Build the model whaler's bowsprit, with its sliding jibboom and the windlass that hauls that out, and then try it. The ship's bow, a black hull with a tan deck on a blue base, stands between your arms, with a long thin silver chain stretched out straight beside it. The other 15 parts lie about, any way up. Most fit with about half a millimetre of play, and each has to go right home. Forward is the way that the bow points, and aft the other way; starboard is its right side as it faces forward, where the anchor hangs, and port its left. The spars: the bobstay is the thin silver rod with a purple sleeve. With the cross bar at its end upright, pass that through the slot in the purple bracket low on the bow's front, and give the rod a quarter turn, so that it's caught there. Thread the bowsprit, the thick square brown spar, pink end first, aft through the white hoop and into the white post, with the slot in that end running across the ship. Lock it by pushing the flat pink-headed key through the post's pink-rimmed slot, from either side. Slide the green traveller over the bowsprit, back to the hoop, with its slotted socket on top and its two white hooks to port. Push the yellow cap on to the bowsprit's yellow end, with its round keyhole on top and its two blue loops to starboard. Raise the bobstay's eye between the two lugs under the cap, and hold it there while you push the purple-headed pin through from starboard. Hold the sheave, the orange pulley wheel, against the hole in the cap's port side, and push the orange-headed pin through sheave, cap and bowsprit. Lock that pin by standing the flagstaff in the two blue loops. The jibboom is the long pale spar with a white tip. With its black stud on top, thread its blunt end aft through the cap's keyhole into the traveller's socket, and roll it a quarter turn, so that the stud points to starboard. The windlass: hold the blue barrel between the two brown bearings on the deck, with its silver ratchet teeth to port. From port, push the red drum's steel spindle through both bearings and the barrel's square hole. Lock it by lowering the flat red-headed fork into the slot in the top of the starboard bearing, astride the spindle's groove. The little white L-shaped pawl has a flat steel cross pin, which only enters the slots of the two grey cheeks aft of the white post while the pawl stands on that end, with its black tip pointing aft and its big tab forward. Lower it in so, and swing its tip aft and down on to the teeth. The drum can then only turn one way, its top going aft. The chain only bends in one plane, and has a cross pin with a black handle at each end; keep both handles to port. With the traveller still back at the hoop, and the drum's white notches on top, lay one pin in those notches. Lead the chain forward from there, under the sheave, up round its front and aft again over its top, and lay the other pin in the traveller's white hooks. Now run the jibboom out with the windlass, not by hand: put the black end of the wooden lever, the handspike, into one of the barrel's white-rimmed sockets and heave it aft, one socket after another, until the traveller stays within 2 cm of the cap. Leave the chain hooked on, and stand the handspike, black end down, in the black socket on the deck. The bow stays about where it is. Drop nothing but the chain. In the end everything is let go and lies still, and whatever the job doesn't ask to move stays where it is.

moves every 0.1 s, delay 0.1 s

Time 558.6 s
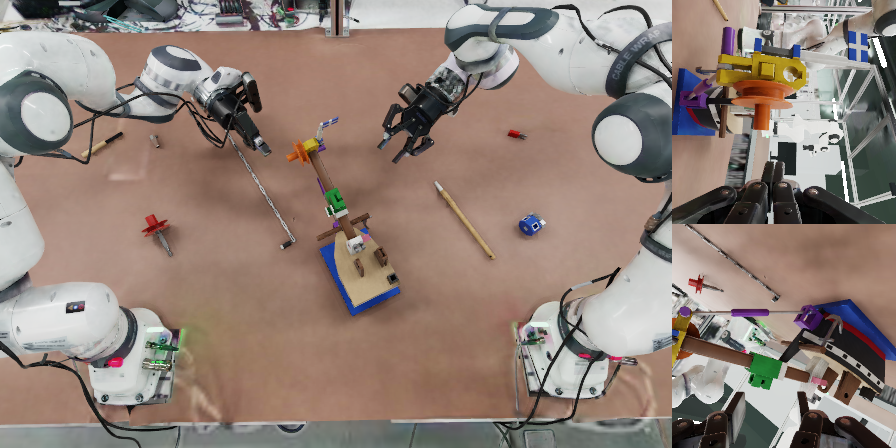C570 R531712367438534430574553460044e618617330 L459705366569501428504400502001e372630334

R543525481526487488500
R544524482526486489500
R544523483526486489500
R545522484526486489500
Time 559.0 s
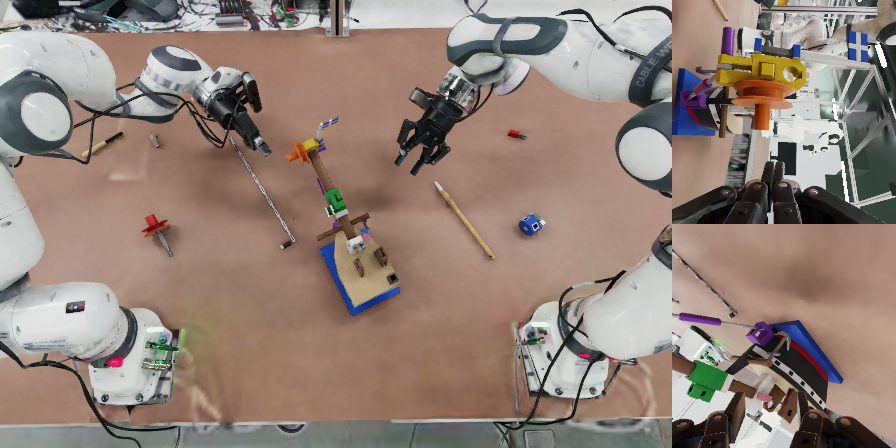C570 R543719362450556434583553482044e619609320 L459705366569501428504400502001e372630334

R545521484526486489500
R545520485526486489500
R545519485526486490500
R544518486526486490500
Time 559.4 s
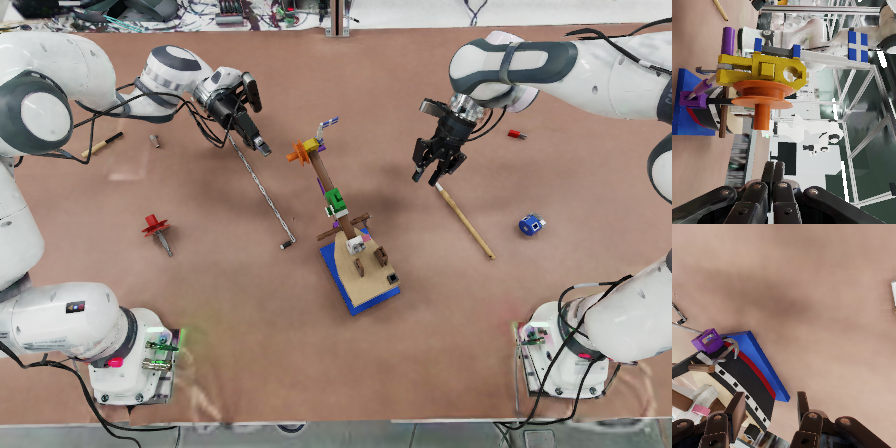C570 R555727357464575444589546505044e622601310 L459705366569501428504400502001e372630334

R544517486525486490500
R544515487525486490500
R543514488525485490500
R542513489526485491500
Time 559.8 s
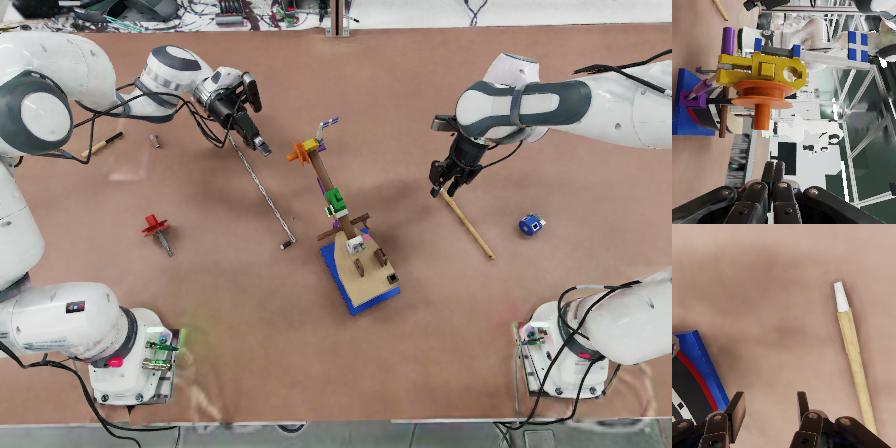C570 R568734352478589460591534525044e625596298 L459705366569501428504400502001e372630334

R528506493519488494500
R524504494517489495500
R521502497516489495500
R519503500517489495500
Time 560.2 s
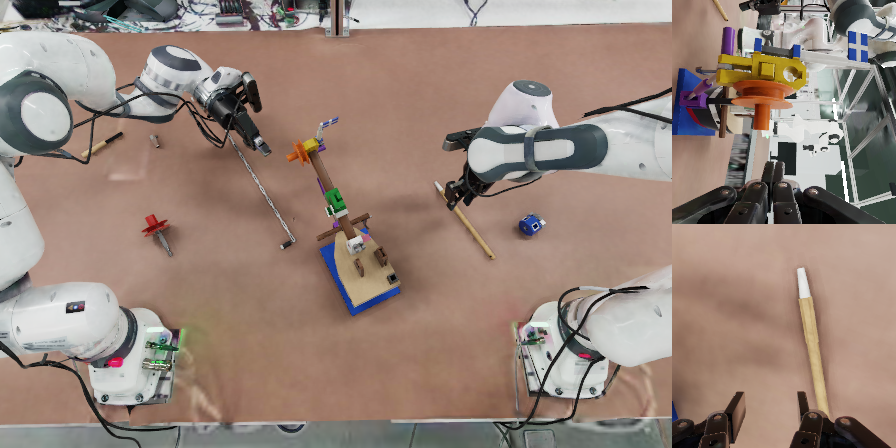C570 R579739347487596475589522539044e629593288 L459705366569501428504400502001e372630334

R512500501513492496500
R509498501511493497500
R506497503510494497500
R505496504510495497500
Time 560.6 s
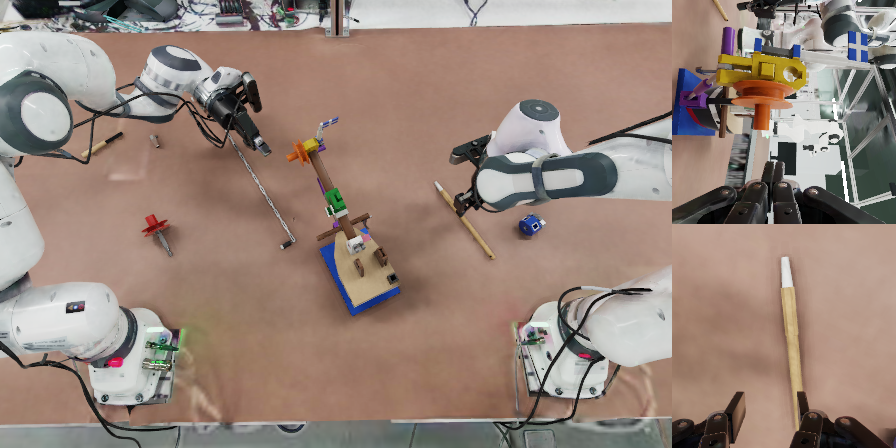C570 R585742345492599485587514548044e631592284 L459705366569501428504400502001e372630334

R504496504510495497500
R503496505509496497500
R503495505509496498500
R502495506509496498500
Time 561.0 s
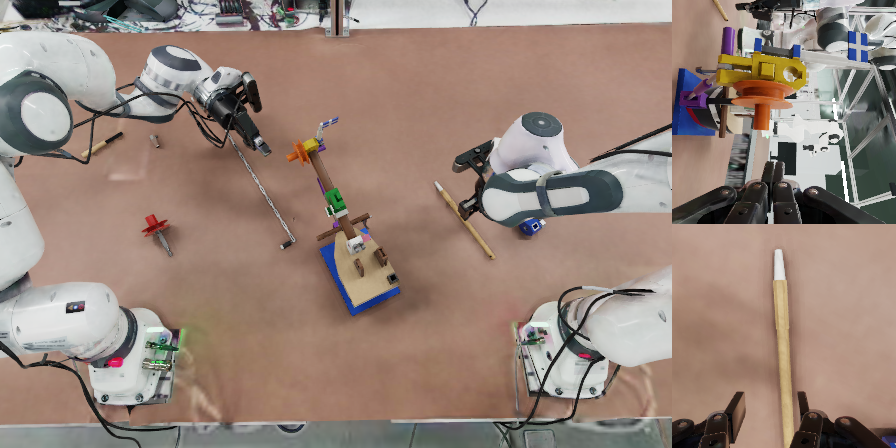C570 R588743344495599491585509552044e632591281 L459705366569501428504400502001e372630334

R502494507508496498500
R500493508507497498500
R498492509505498499500
R496491510504499500500
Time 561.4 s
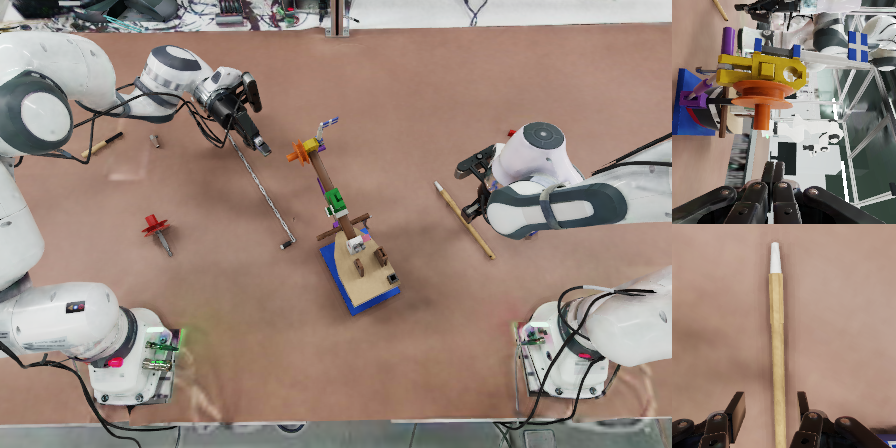C570 R590744343497600495584505554044e633591280 L459705366569501428504400502001e372630334

R495491511504499500500
R494491511504499500500
R494491511504499500500
R494492509503499500500
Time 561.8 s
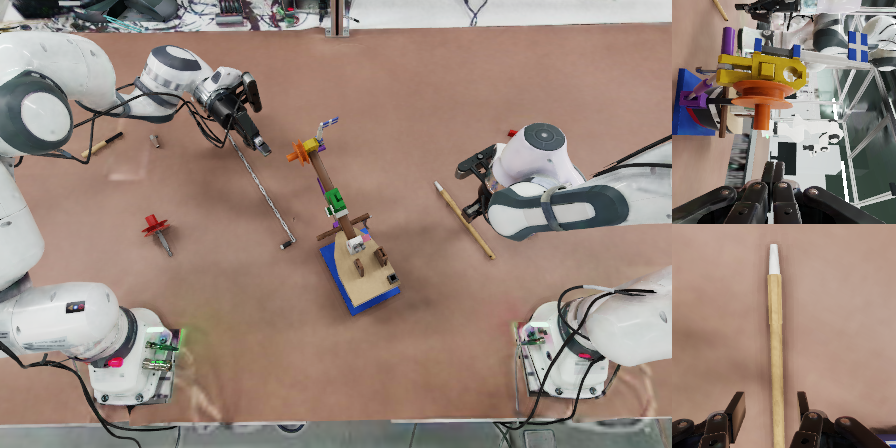C570 R590744344497600497584504554044e633591279 L459705366569501428504400502001e372630334

R495494507
R496496505
R497498503
R498500502
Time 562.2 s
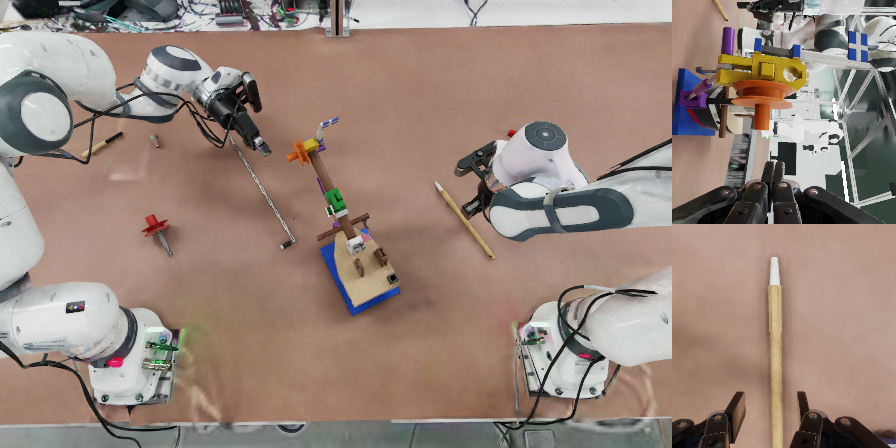C570 R590742345497600499583503555044e634591278 L459705366569501428504400502001e372630334

hold
hold
R500502499
R500502499
R500502499
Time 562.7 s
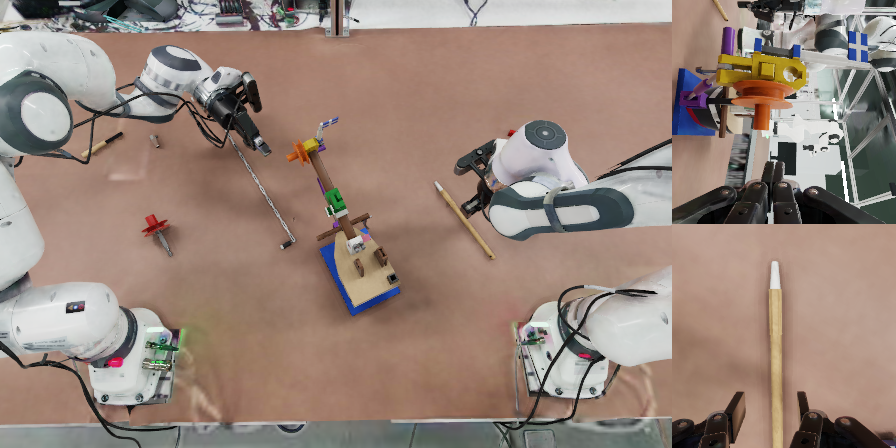C570 R589741346497600500583503555044e634591278 L459705366569501428504400502001e372630334

R500502500
R499502500
R499502500
R500502500
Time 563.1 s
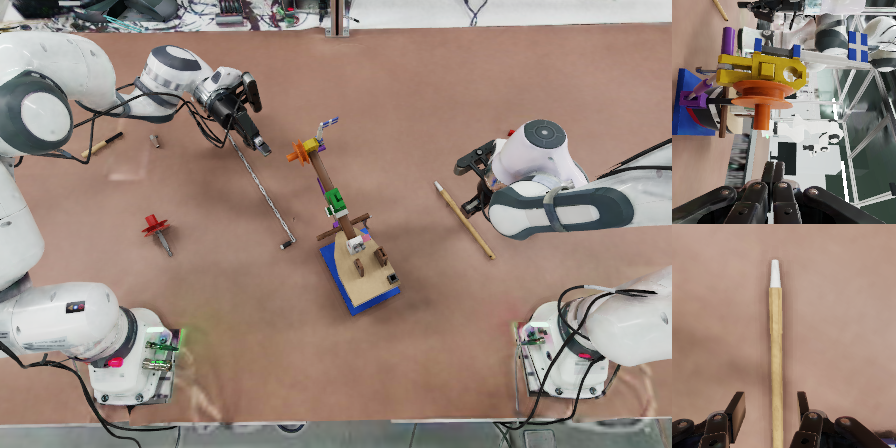C570 R589741345497600499583503555044e633591279 L459705366569501428504400502001e372630334

R499517500500500499500
R499529500
R499537501501500499500
R499539501
R499535501
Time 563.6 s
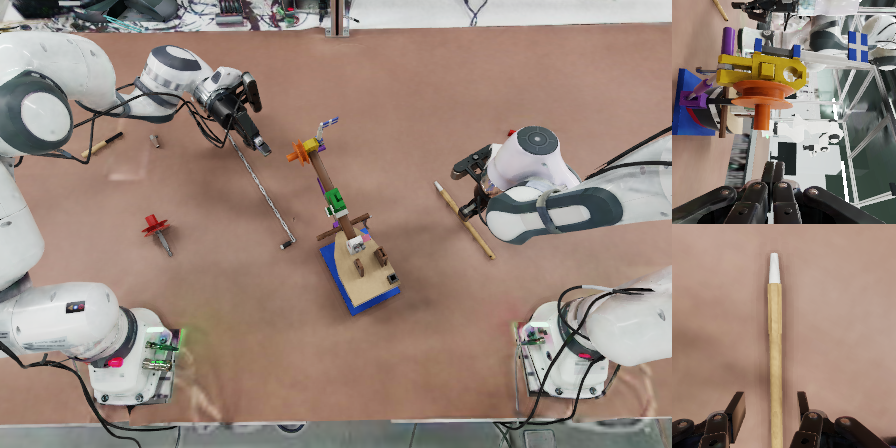C570 R589747345499600499583501555044e630592284 L459706366569501428504400502001e372630334

R499529502
R498518504
R498513504
R498510504
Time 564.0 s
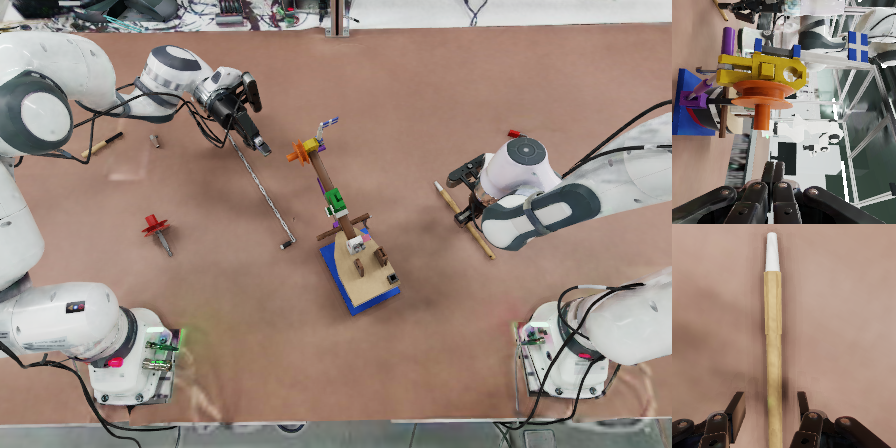C570 R589756344500600498583501555044e625594294 L459706366569501428504400502001e372630334

R499509504
R500507503
R501508503
R501509504
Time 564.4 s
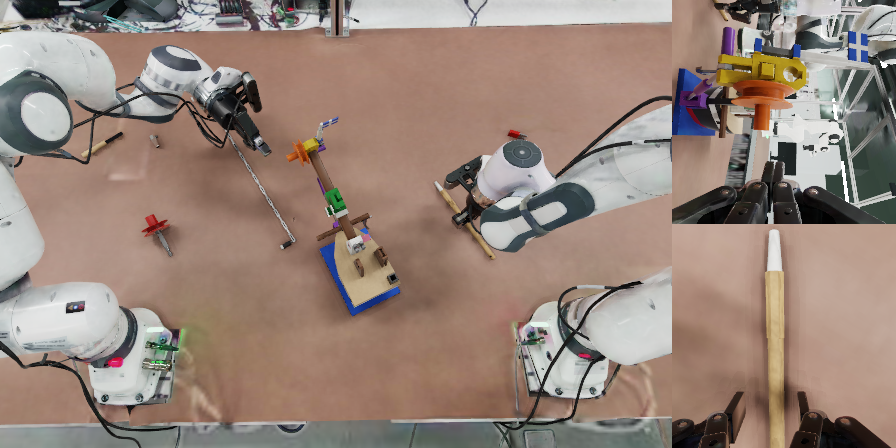C570 R589758344500600498583501555044e624596297 L459706366569501428504400502001e372630334

R502509504
R502509504
R502507504
R501504503
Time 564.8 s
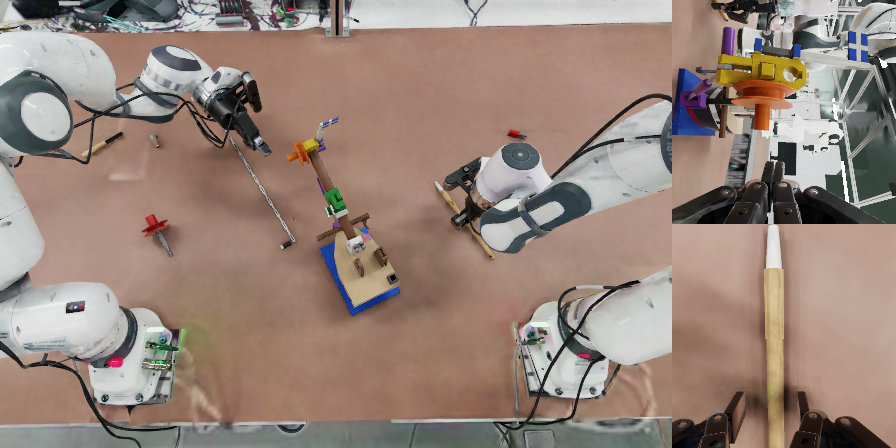C570 R589760344499600498583501555044e623597299 L459706366569501428504400502001e372630334

R501502503
R501501503
R501500503
R501500503
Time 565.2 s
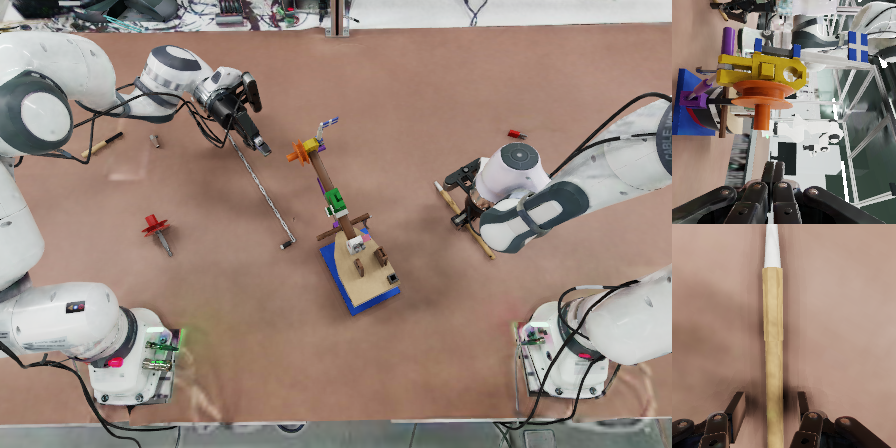C570 R589761345499600498583501555044e623597300 L459706366569501428504400502001e372630334

R501500502
hold
R501501498
R501501497
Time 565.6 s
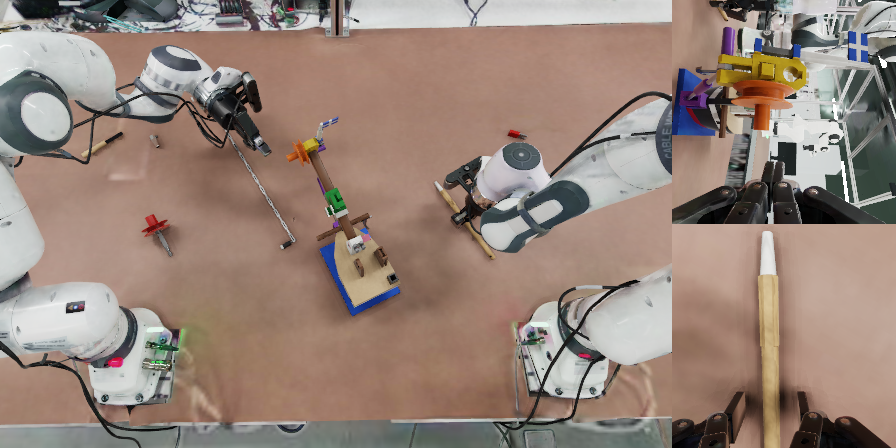C570 R589761346498600500584501555044e623597301 L459706366569501428504400502001e372630334

R501500497
R501500497
R501499498
R501499498
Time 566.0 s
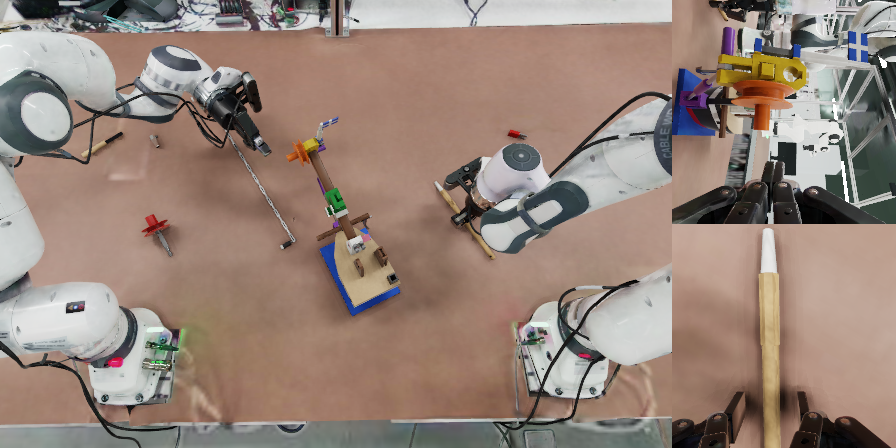C570 R589761346498600500583502555044e622597301 L459706366569501428504400502001e372630334

hold
hold
hold
R500498500
R500498500500500499460
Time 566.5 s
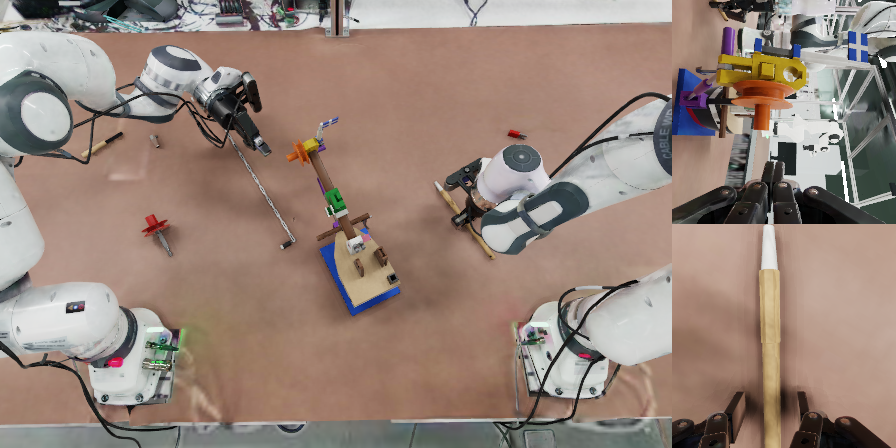C570 R589761345498600500583502555044e622597301 L459706366569501428504400502001e372630334

R500498500500500499460
R500498500500500499460
R499499499500500499475
R499499499500500499487
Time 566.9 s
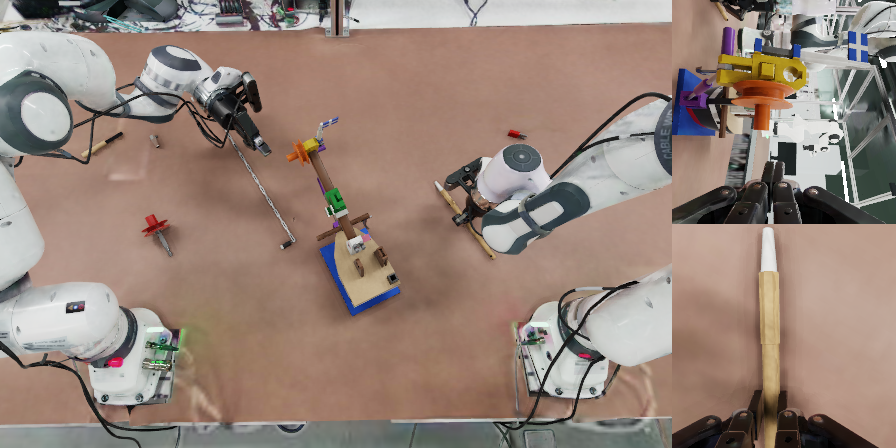C570 R589761345499600500583501555013e622597301 L459706366569501428504400502001e372630334

R500499499500501500487
R502499500500501500487
R502499501
R502499501
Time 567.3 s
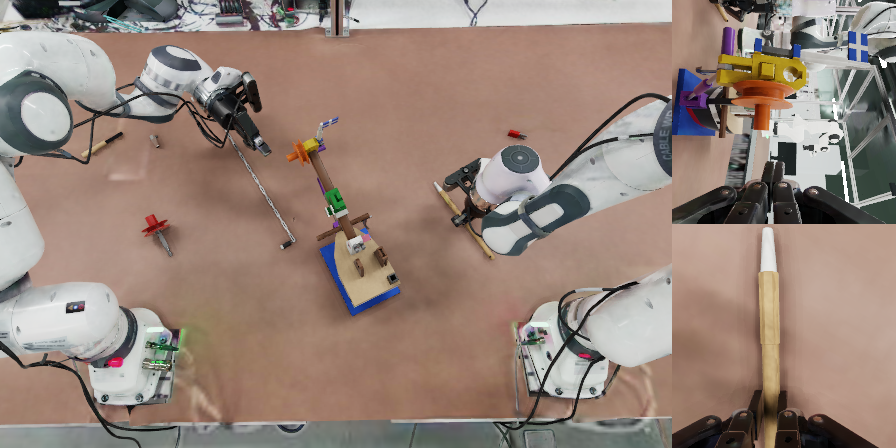C570 R589761345499600500584501555013e622597301 L459706366569501428504400502001e372630334

hold
hold
hold
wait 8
R499485499 L498496511501497500536
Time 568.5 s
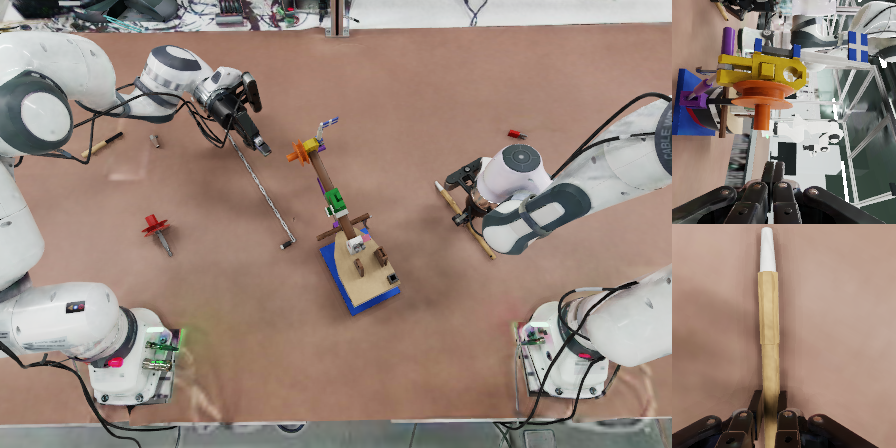C570 R589761346499600500584501554013e623597299 L459706366569501428504400502001e372630334

R500470499499499501490 L496493523503494500536
R500467499 L495492525503494500534
R503458501501498503490 L492488533504493500522
R507454501501498504490 L491486539505492501510
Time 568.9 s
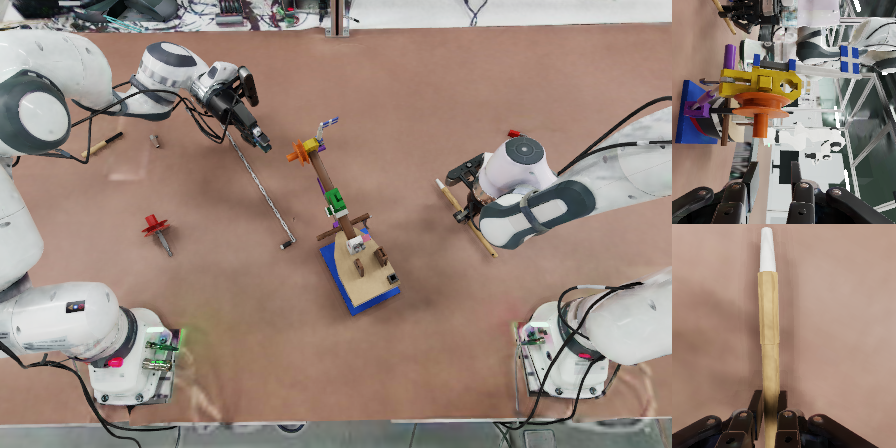C570 R589755345499600498585502553013e626595293 L459704370573503432504400500032e372630334

R510451501501498505490 L491485545506490501500
R508463501501498504490 L493488535504493501500
R510462502501498505490 L493488535503493501500
R512461503500498505490 L494487537503492501500
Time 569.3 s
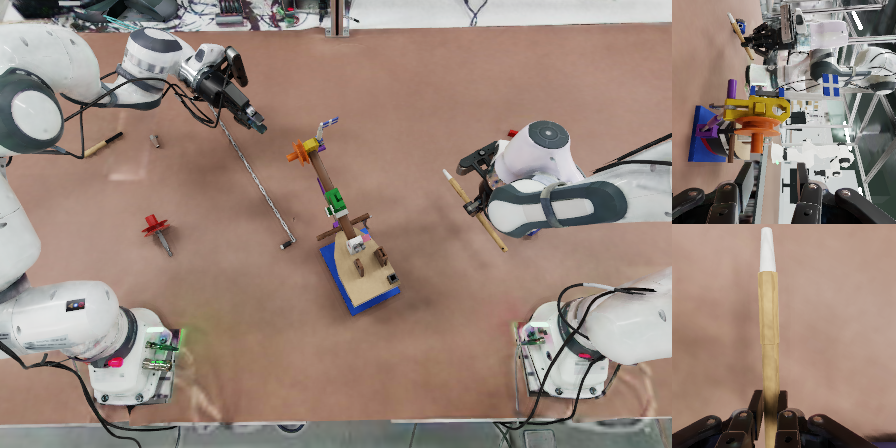C570 R591741346494600498584506554013e634591276 L456700382579507440504400493037e370628333

R513457504500498506490 L494486543504490502500
R509465505500498505490 L494489534503493502500
R507462506501499506490 L493488535503493502500
R507460506501499506490 L493487538503492501500
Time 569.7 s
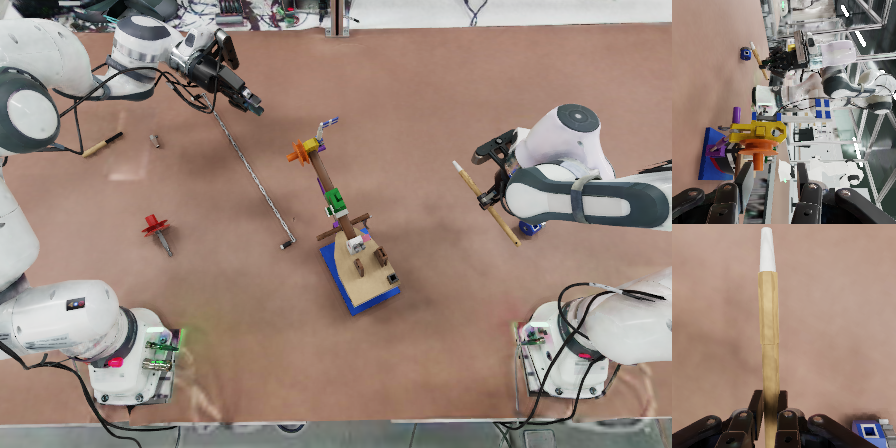C570 R594731346491600497584509554013e641591265 L454697392584511447506401489037e368628333

R508456508500499506490 L493485544503490501500
R505464508500498505490 L494489534502493501500
R501460513500498506490 L492488535502492501500
R497457516500498506490 L493488539503492501500
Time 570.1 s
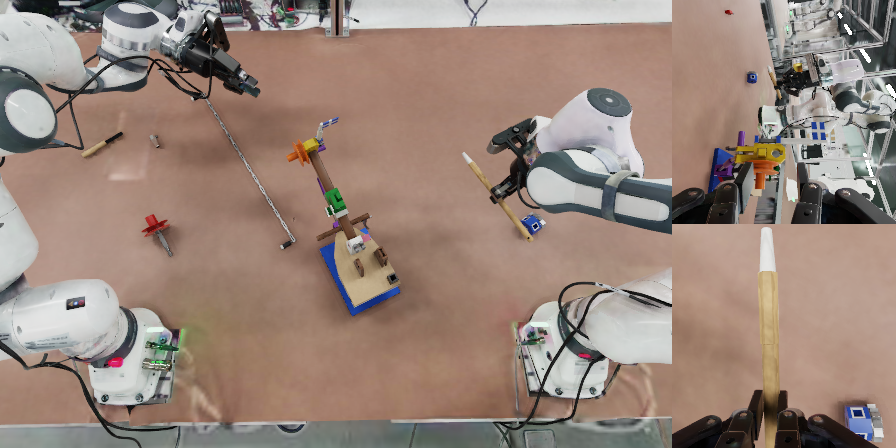C570 R597721346486599496583513554013e647593255 L452693402588514455507402484037e367628332

R495452520500499507490 L492486545504490501500
R495462519500499506490 L493489535502493501500
R489463522500499506490 L493489534502493501500
R483464525499499506490 L493490536502492501500
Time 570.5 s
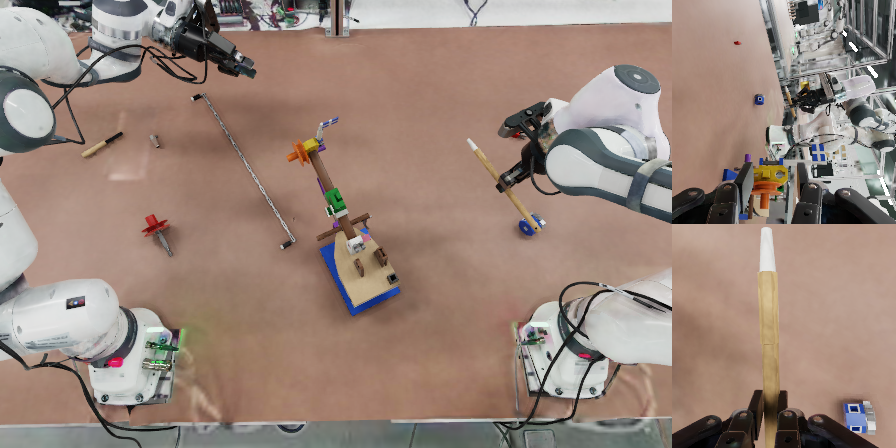C570 R596708348481598496582518554013e650595249 L449689413592517465510403479037e367628332

R478462529499499506490 L493489541503491500500
R470465533499498507490 L494492531501494500500
R464470536498498507490 L496495520499497500500
R459477538497498506490 L498500512
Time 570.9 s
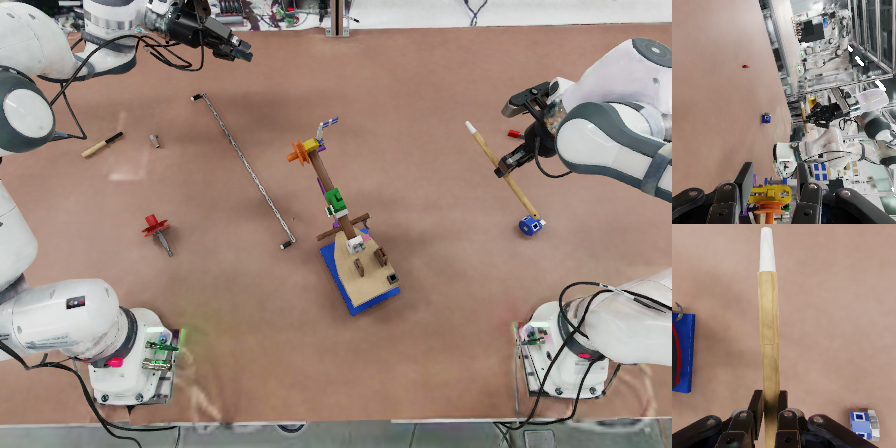C570 R590697353474597497581523554013e650595250 L448686422594520472513404476037e366628332

R468489532497498504490 L499502508
R465496534496498504490 L500503507
R461500536496499504490 L500503507
R455499540497499505490 L500503507
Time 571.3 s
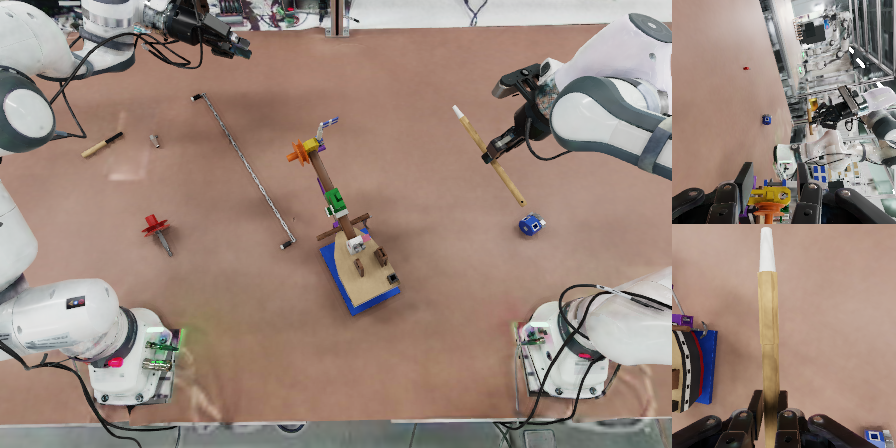C570 R582693357470595496580527554013e649593255 L447686422594520473514404477037e366628333

R463501536498499504490 L500503505
R461503539498499504490 L501501503
R458505540499499504490
R453505543499499505490 L502498498
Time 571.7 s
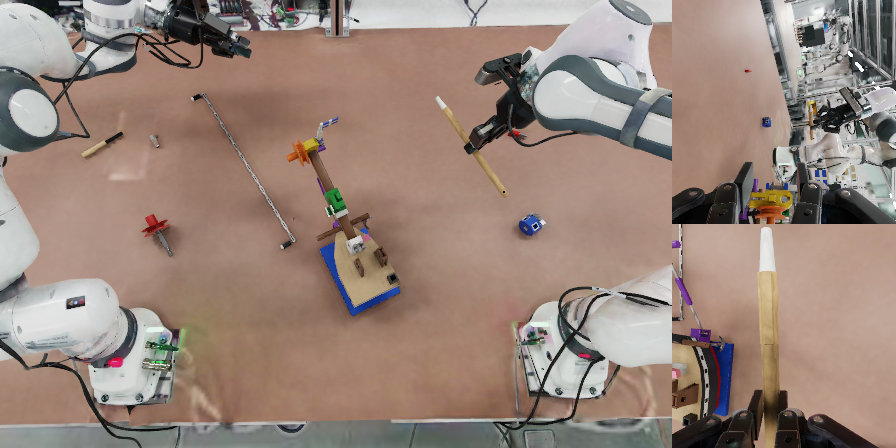C570 R572691362466594493578532553013e645592264 L447687424595519473513403478037e366631334

R461507538499499504490 L501497496
R459508539499499504490 L499498496
R456509541500499504490 L498500497
R451508543500499505490 L498501497
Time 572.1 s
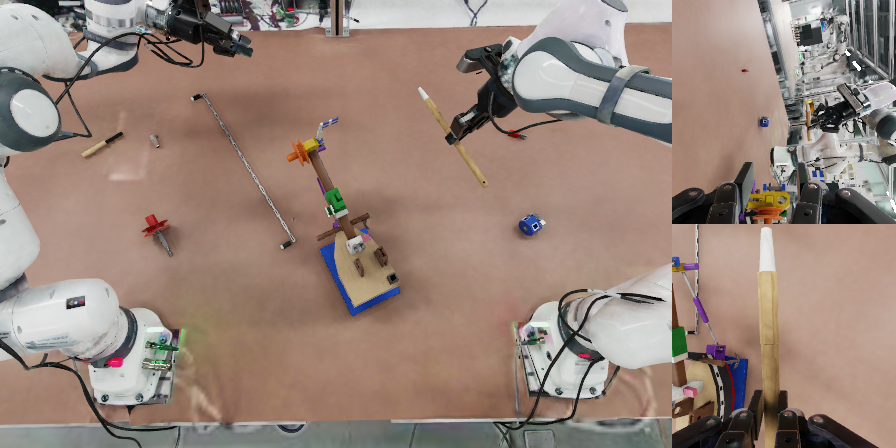C570 R562691367462592491576537553013e640591272 L448686424594518473512403478037e366631334

R459509538500499503490 L498501498
R458510539500499503490 L498501498
R456511541500500504490 L498501498
R451510543500500505490 L498501498
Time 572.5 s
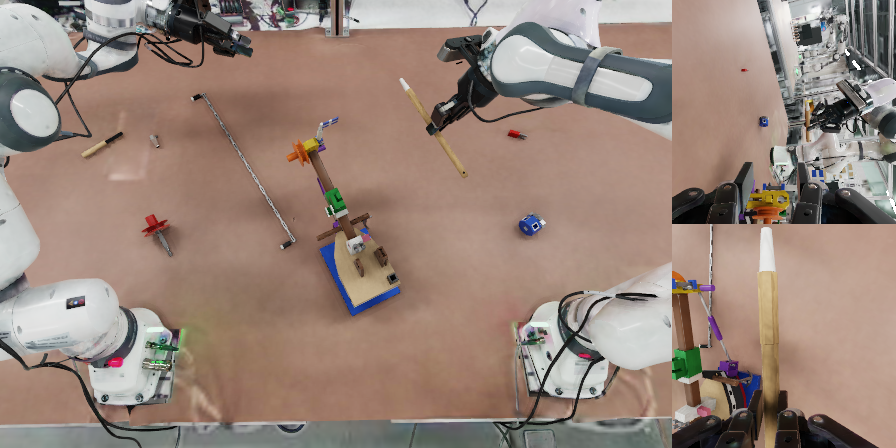C570 R552690372458590490574541553013e635591280 L448686424594518472512403478037e366631334

R459511538500500504490 L498501498
R458513539500499504490 L498501498
R455513540500499504490 L498501498
R451513543500500505490
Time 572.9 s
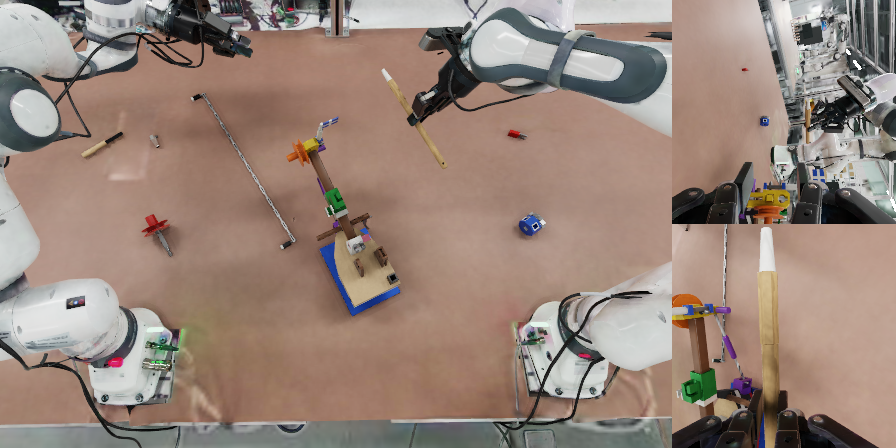C570 R541689378454588489572545552013e630592287 L448687424594518472512403478037e366631334

R459513538501500504490
R457515539501500504490
R455515540500500504490
R450514542500500505490
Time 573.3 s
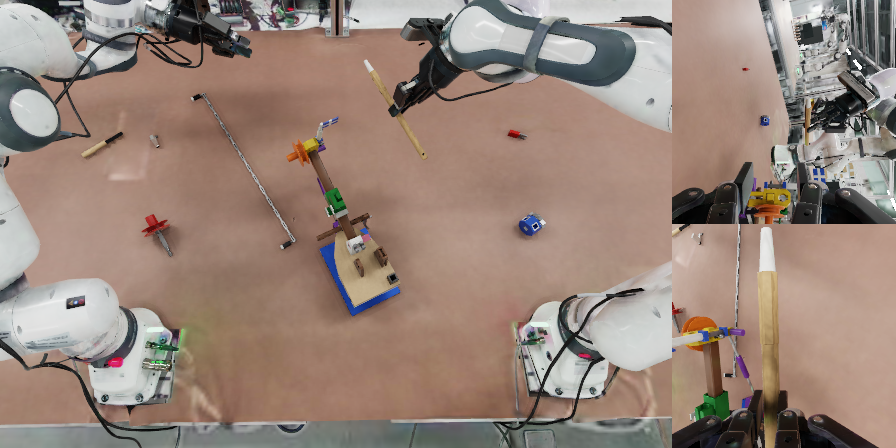C570 R531689383450586488570548552013e625595294 L447687424594518472513403478037e366631334

R458515538500500504490
R457517538500500504490
R455517539500500504490
R450516540500500505490
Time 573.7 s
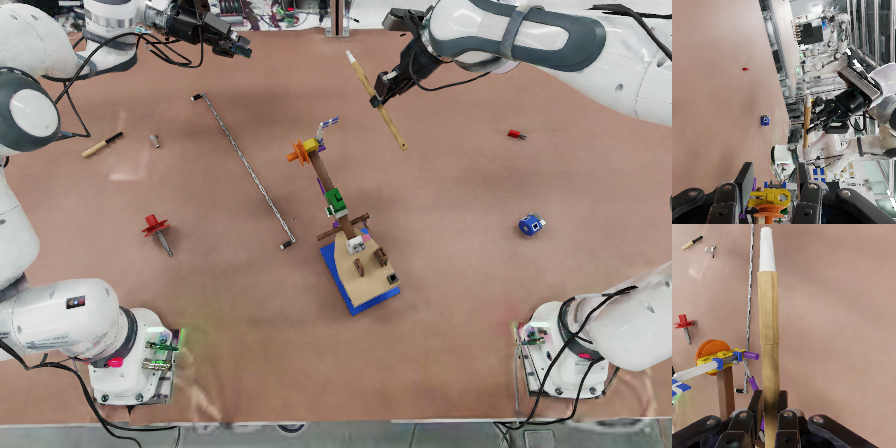C570 R519689389446583487568552552013e619599302 L447687424594518472513403478037e366631334

R458516536500500504490
R456518536499500504490
R454518536499501504490
R449518537499501505490
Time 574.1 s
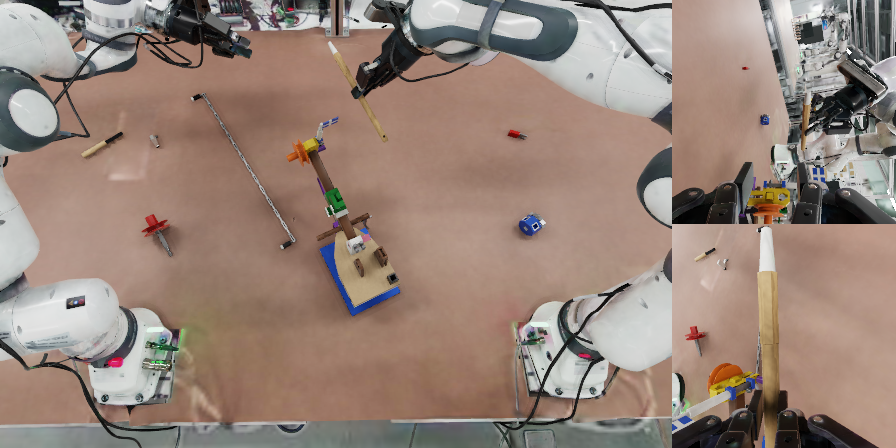C570 R510688394442581487565555553013e614602308 L447686423594519472513403478037e366631334

R457518532498501504490
R455519531498501504490
R453519531498502504490
R448519532497502505490
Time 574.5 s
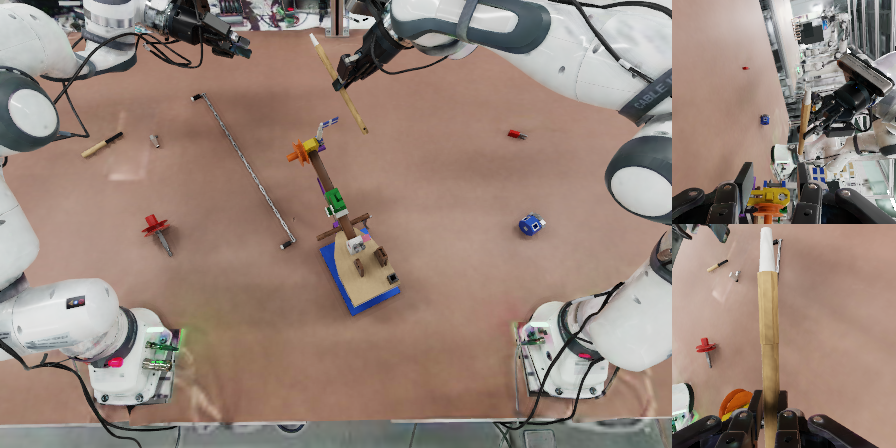C570 R499688399439578486562558553013e609608314 L447686423594519472513403478037e366631334

R457519528498502504490
R454521527498501504490
R452521526497501504490
R451520525497501504490
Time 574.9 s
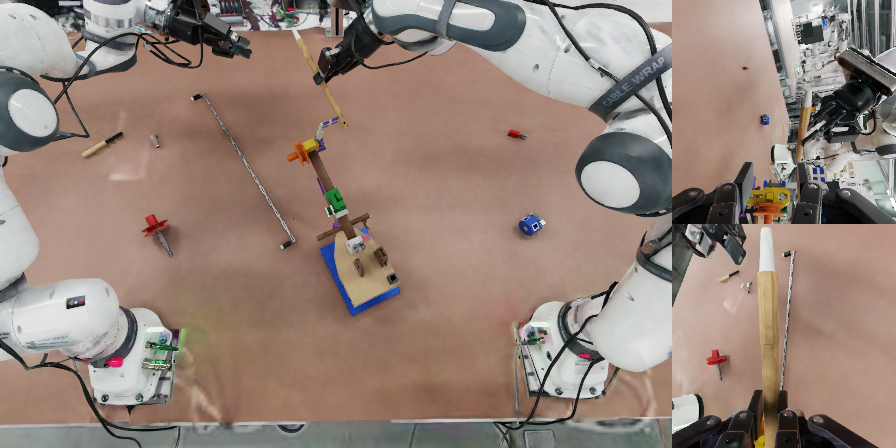C570 R486687402435574485559562552013e603616320 L447686423594519472513403478037e366631334

R448521523497502504490
R450523522498502504490
R454524520498502504490
R462526513498502504490
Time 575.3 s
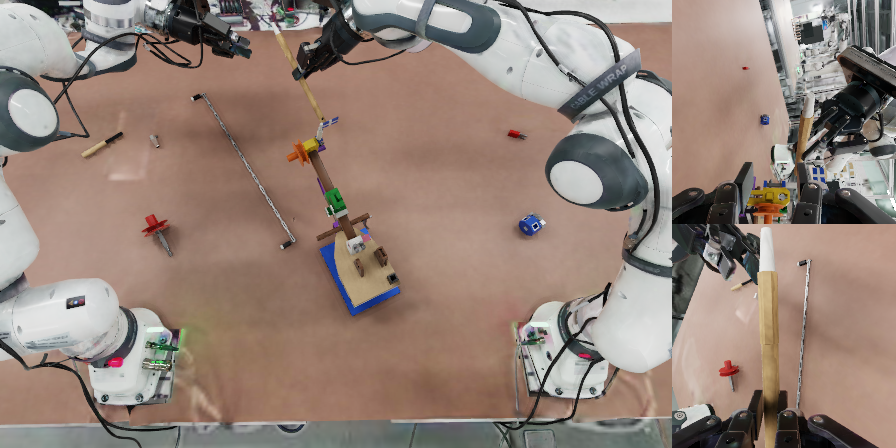C570 R475687404432571484556565551013e598623324 L447686423594519472513403478037e366631334

R470526508498502503490
R477526505498502503490
R481525504499502502490
R485523507500503502490
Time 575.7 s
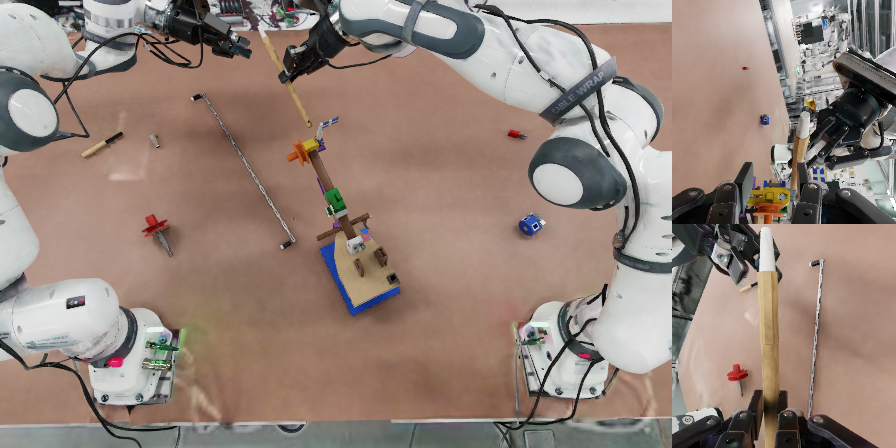C570 R468688402430569482553568550013e595627326 L447686423594519472513403478037e366631334

R489524507500503501490
R493526506
R496528504
R499529502
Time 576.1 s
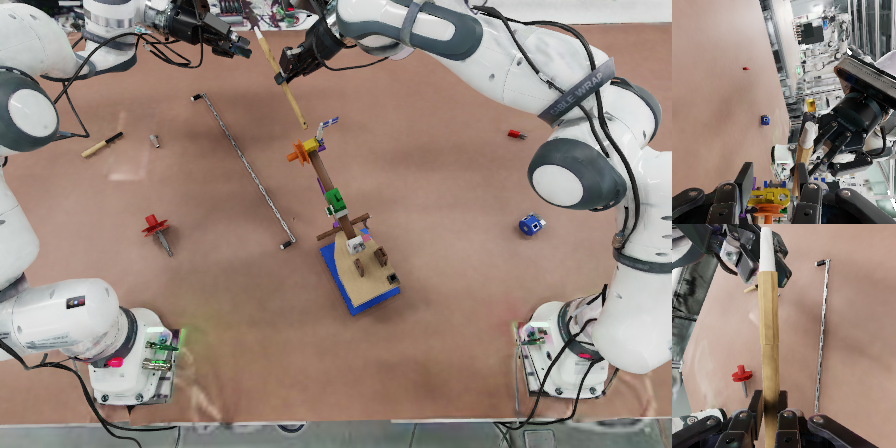C570 R467688401429568482553569550013e595628325 L447687424594519472513403478037e366631334

R500528502
R501526502
R501523504
R501521505
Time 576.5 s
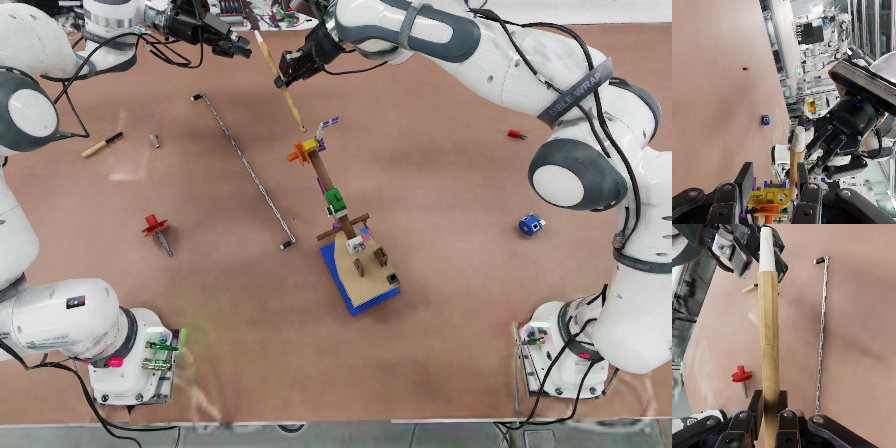C570 R466689400428567482553569549013e595627325 L447687424594519472513403478037e366631334

R501521505
R501522505
R501520504
R500515504
